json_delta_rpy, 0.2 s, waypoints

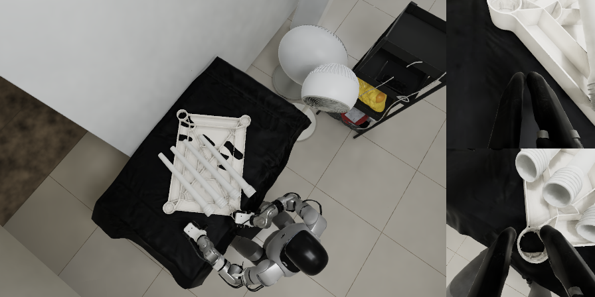R 233 81 84, 56 44 -70, 63 -78 2, 29. L 361 260 54, 72 -4 -69, 6 -99 12, 0. Camera 279 118 1455, 18 -16 -97, -68 -73 0

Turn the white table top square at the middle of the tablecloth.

{"right": {"position": {"x": 21.3, "y": -26.1, "z": 37.3}, "rotation": {"roll": 2.8, "pitch": -1.8, "yaw": 2.4}}, "left": {"position": {"x": -52.2, "y": -14.6, "z": 11.0}, "rotation": {"roll": 3.8, "pitch": 2.5, "yaw": -6.0}}}
